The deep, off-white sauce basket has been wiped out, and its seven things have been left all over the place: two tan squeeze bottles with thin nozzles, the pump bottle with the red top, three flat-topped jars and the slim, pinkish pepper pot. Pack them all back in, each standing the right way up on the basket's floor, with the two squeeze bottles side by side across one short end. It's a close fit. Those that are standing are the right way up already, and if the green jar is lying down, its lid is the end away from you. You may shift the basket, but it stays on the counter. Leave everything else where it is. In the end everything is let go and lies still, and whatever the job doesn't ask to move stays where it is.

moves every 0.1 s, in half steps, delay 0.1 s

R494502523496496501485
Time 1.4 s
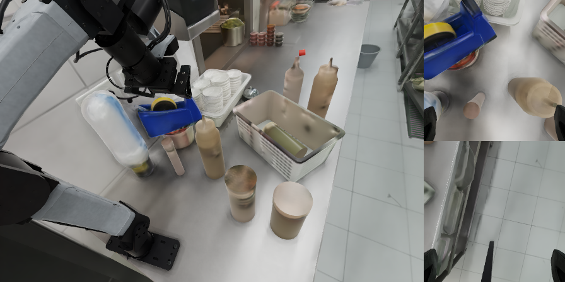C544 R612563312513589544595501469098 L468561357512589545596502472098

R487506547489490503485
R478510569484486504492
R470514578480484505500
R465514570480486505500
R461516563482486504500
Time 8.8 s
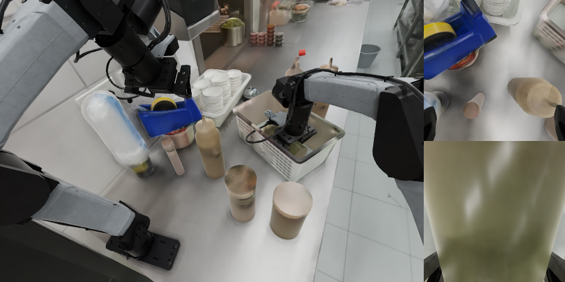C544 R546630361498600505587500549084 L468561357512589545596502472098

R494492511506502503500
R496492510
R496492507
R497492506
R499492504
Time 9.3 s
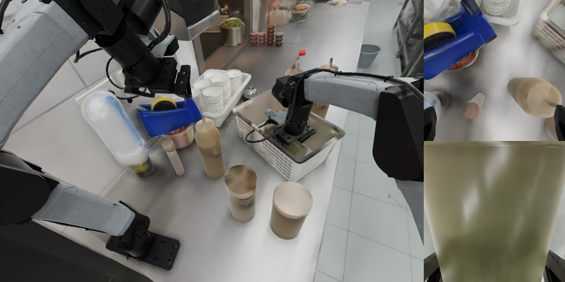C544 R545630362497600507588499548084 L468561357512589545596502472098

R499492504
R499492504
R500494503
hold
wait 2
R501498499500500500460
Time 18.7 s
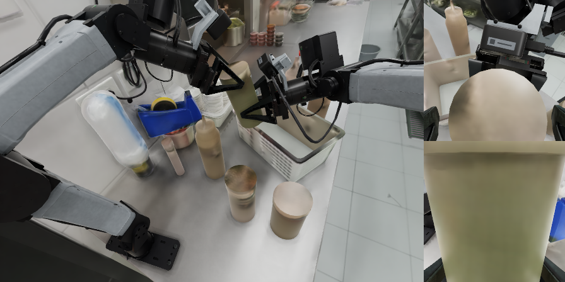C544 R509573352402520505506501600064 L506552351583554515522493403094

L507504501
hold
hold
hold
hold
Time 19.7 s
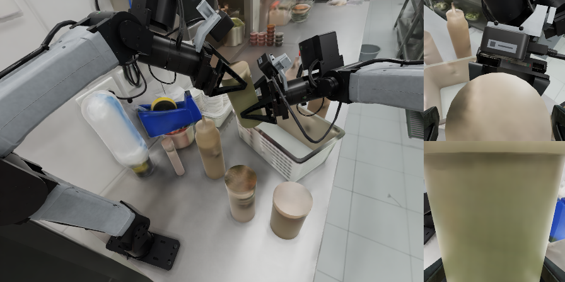C544 R509573352402520505506501600064 L507553351583553517523494403094

hold
hold
L500502500499500501460
L500502500499500501460
L500502500499500501460
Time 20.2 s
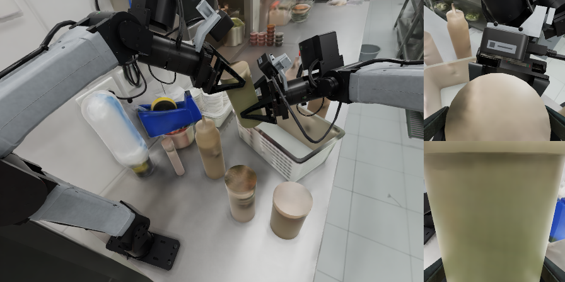C544 R509573352402520506506501600064 L507553351583552517523494403070

L500502503499500501460
L499502501499500501460
L499502501499500501460
R501522501494502497490 L504478501507502493490
R504544504485506493490 L508454500514504486490
R504544504485506493530 L508454500514504486490
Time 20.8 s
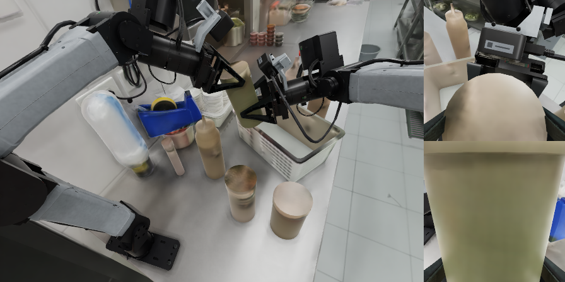C544 R509573352402520506506501600064 L507553351584552516523494403066

R503542503487506493530 L507456501513504487490
R503542503487506493526 L507456501513504487490
R504546501485506493500 L508454500513504485490
R504548501482506493500 L510454501513504485490
R506548500480506491500 L510452501513504485490
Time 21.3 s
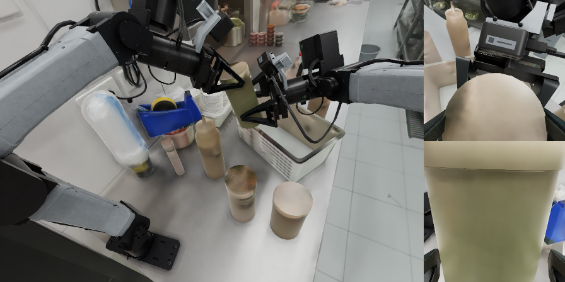C544 R509572352402519506506499600093 L507553351583553517523494403066

R527538499483504491500 L510454501514504486490
R548524500485504493500 L508456500513504487490
R571512501489504494505 L507462499510504487490
R589496499493502499505 L504472496507504490490
R590482504497504500500 L501484496503502494490
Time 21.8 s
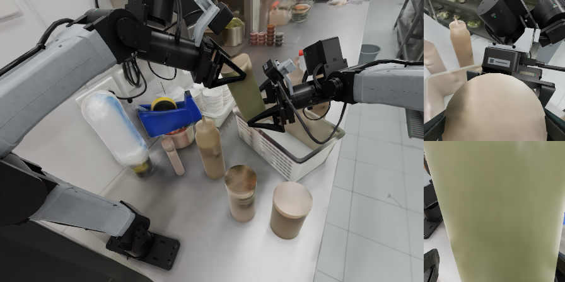C544 R514577352403523506508507599096 L508549352586548518522498402066

R585470504500504503500 L499492496
R576478520501510504500 L506494503501500504490
R572484536500516506500 L513492510500498508490
R567490546501522504500 L520496514498498513490
R569492556503528506500 L532512527494494523490
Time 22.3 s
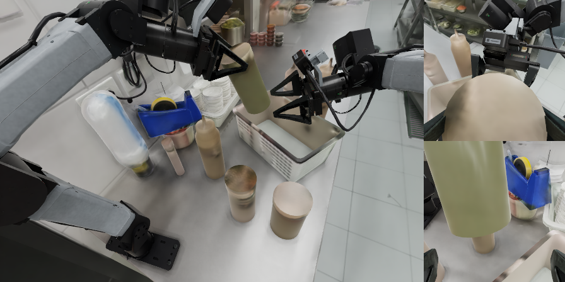C544 R530575357404523515517507598098 L509543351588544518520501402066

R572500559501534504500 L538530539490490532490
R566500553501532501500 L534540540488490534490
R573490557506540500500 L531542540490488538490
R577484559510544499500 L528542540491486540490
R563484544507538499500 L520542531491488534490
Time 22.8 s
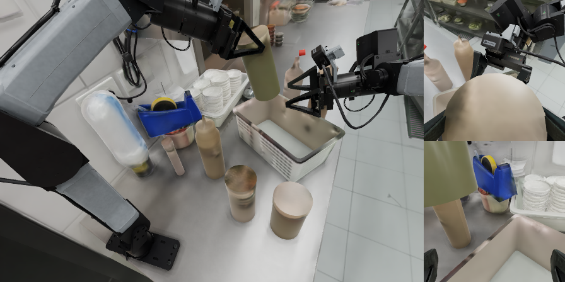C544 R541577365407521530532508594098 L517539356584550519521501402066

R570472543511542500500 L515552538491488534490
R573462543516546499500 L509562547488486537490
R584462543516552499500 L518566564488484534490
R593462546518556499500 L522578571488484531490
R596462543518558499500 L528598560486474531490
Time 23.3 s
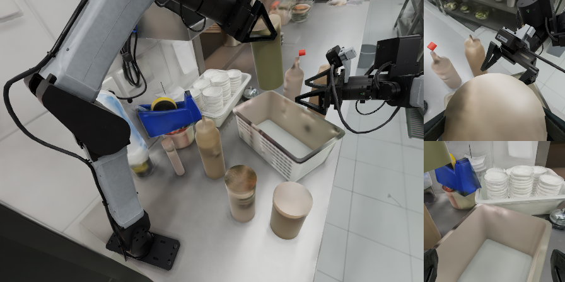C544 R554581373419522554557507582098 L525537365578559523526503403066

R593462538518560499500 L534606548486466531490
R592462536517560500500 L528610529486458528490
R593462535520562500500 L521608519487454524490
R592466533518562502500 L501604516489454520490
R587468532517560500500 L483572511497456514490
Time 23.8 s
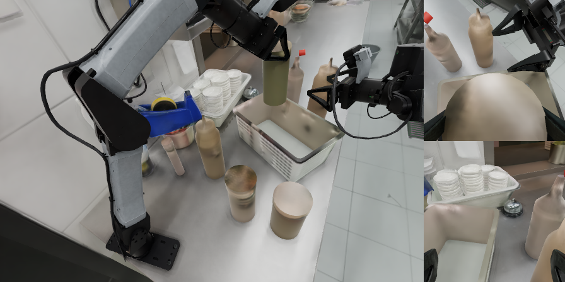C544 R567583379441521578580504560098 L533554368565571527540499408066

R571462523517548500500 L476526513506464506490
R563460519517544500500 L477494514511474500490
R558462513517540500500 L483486517511482500490
R554466509514538500500 L484498515508486503490
R547462507514532500500 L484514513504490507490
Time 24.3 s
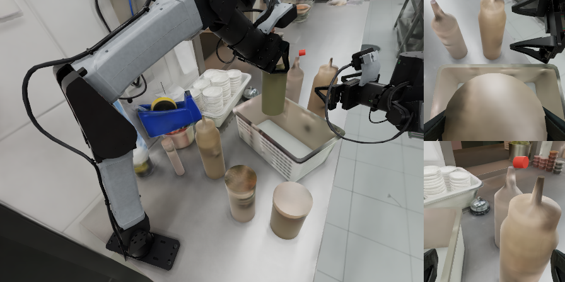C544 R576586382461520590592502539098 L533558368560572535552498414066

R538462507514526500500 L483520508501490510490
R528462509514522500500 L483520508501492510490
R524468510514520500500 L483518506501492510490
R521474510513518502500 L487510501501496507490
R518482510511518500500 L492506500
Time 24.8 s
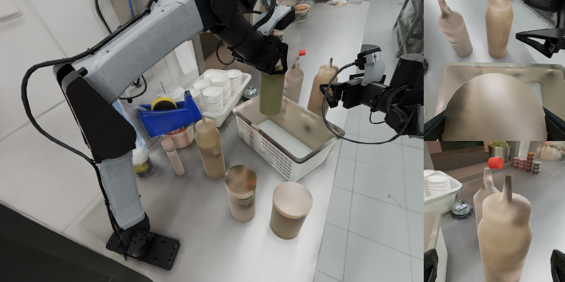C544 R581585384473517595596501528098 L532560370557573538555501416066

R517486509508514500500 L494500497
R513490507507512501500 L496500496
R511492506506508500500 L497502494
R510494504506506500500 L499504496
R510494504504506501500 L500506497
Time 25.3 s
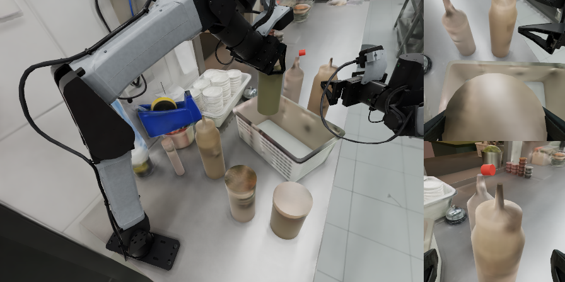C544 R582584385477515596597501523098 L531560370556573539555502417066

R510496504504506501500 L501504499
R508498503
R506500503
hold
hold
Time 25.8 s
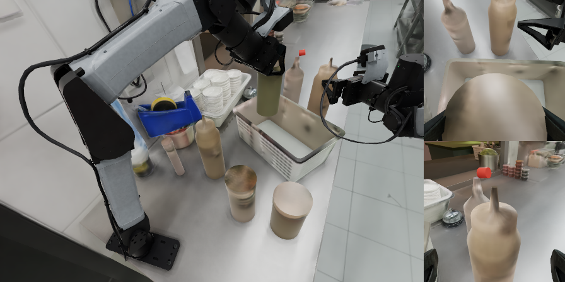C544 R583583385479513597598501521098 L531560369556574538555502417066

hold
hold
R494514517 L503516500
R490526535 L503532500
R485540556 L503560500
R482534568 L504570501
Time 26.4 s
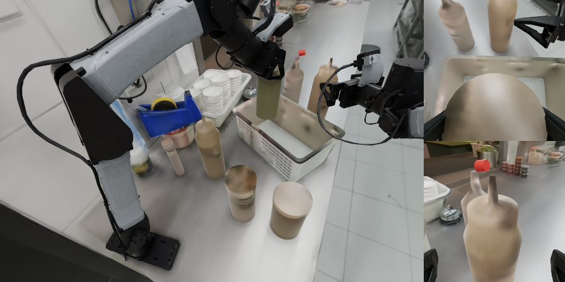C544 R582588388479515597598501521098 L530565369554575537555501417066

R490506552507500499500 L507542504506500492490
R493492544509500497500 L513536507509500489490
R494486540510500499500 L510566507504500496490
R495484535510500499500 L510572507
R494488523507500499500 L508574509
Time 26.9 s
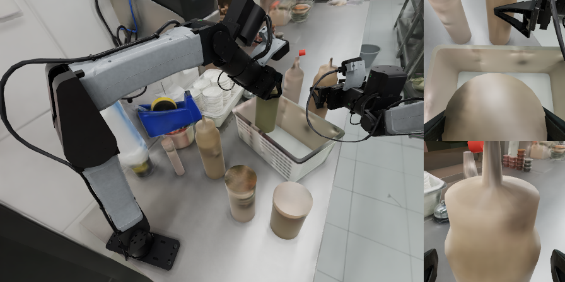C544 R580596397479516597598501521098 L530578368555575537555501416066

R497486511 L511562511506498494490
R499478510 L513550513506498492490
R499476510 L511542511506498492490
R499478510 L511530514507498490490
R499482507 L510530513509498492490
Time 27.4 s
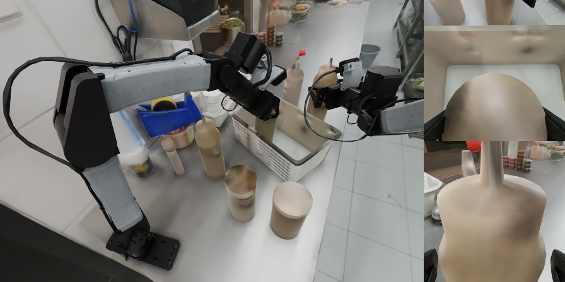C544 R580596398480515597598501521098 L530592368554576536555501416066

R497492503 L508528511507498493490
L507518510506498494490
L507514510506498494490
L507514510506498494490
L506518509504498496490
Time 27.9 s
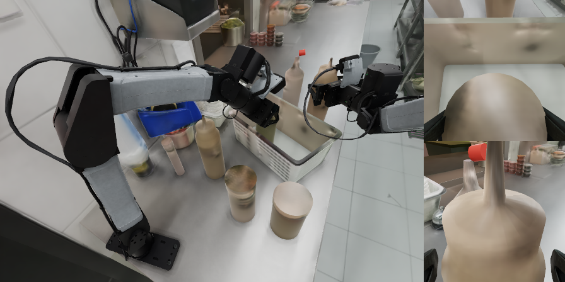C544 R580594399479513597598501521098 L530597368555575537555501416066

L504520507
L504520507
L504522507
L503520506
L503516506
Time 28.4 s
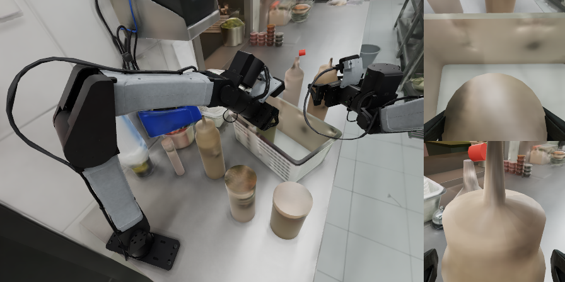C544 R580594399479513597598501521098 L530600368556574538555501416066

L504512507
L504510507
L503510509
L501510507
L501510504
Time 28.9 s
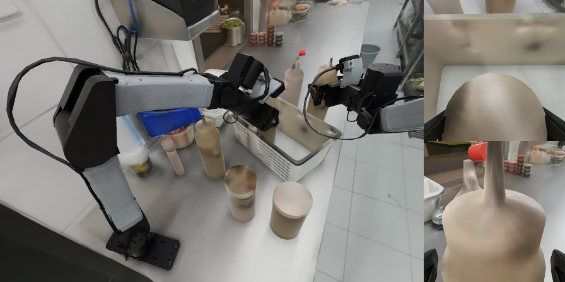C544 R580594399479513597598501521098 L531600368557573539555502416066

L500510503
L500512503
L499510501
L499506499
L497502500
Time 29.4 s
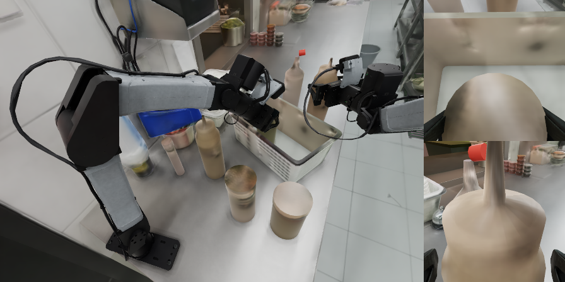C544 R580594399479513597598501521098 L531602369556573539555502417066

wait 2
L494500497
L490500493
L486502491
L480502486
L480500486
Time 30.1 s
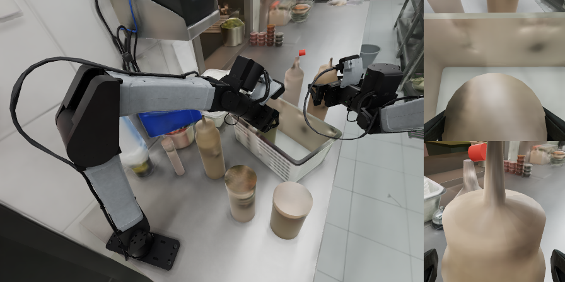C544 R580594399479513597598501521098 L531602369557572540555502417066

L482500487
L483500489496500504490
L483500489496500504490
L483500489496502504490
L486500489496502504490
L490502490
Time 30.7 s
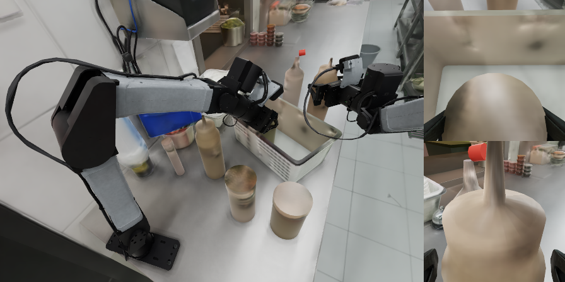C544 R580594399479513597598501521098 L530602368557572540555502417066

L493502493
L496502496
hold
hold
hold
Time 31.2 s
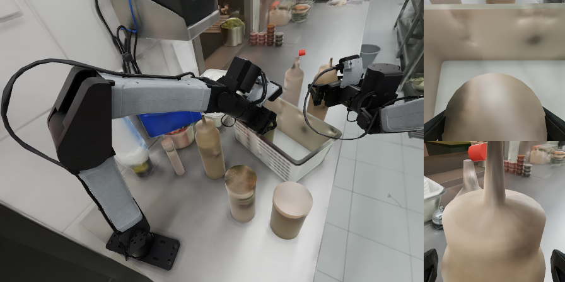C544 R580594399479513597598501521098 L529602367556573539555502417066

hold
L489528491493500510490
L476554481487500518490
R500500500500500500460 L478552483487500518517
R500500500500500500460 L478552483487500518517
R500500500500500500460 L478552483487500518516
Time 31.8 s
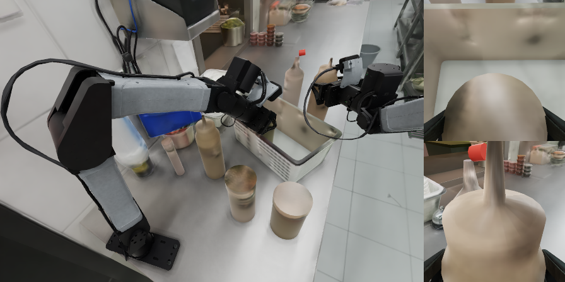C544 R580594399479513597598501521072 L528602367556574538555501416074

R500500500500500500460 L483542489491498514500
R500500500500500500460 L489536491493498510500
R500500500500500500460 L492530494494498508500
R500500500500500500460 L496524499497498506500
R500454503514500500490 L489498494
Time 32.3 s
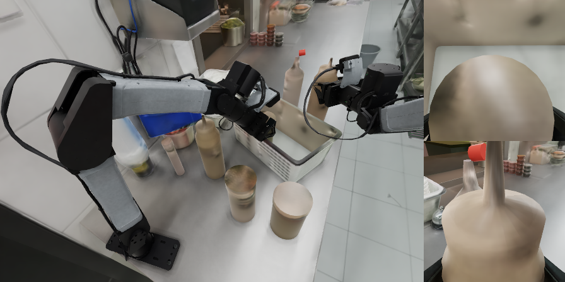C544 R580594399479513597598501521063 L526606365553577535555501416082

R499410504528498497490 L479476490
R499366501534498497490 L470452481496502504515
R499322499540498498490 L463428471494504503515
R499324499540498498490 L472432480497502500508
R499326496541500496490 L486444491
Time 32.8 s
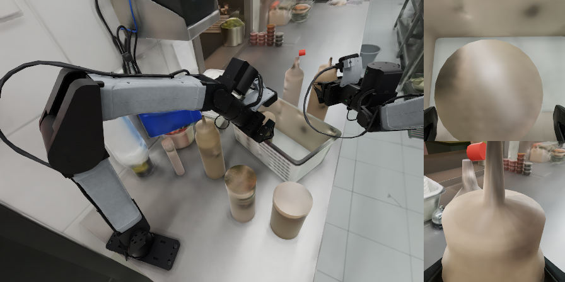C544 R580594400479515597598501521063 L522603362550580532554500416096

R499328493544500496490 L497460497503502494500
R500328492547500496490 L501468501503502494500
R499328490547498496490 L506466503504502493500
R499328490547498496490 L508464506506502492500
R497332491545498498490 L507464507506502492500
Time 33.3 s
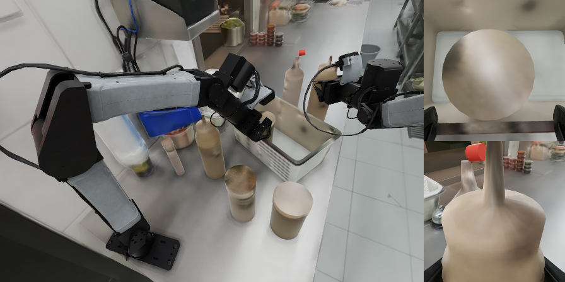C544 R580592400479516597598501521063 L520601361549582531554500416097

R500350492542500498490 L506468506504502493500
R497354491534498497490 L506472497499510493500
R494370491524496499490 L509480489494518494500
R493402493513496499490 L509488483490522496500
R475428497503488497490 L509490475487528496500
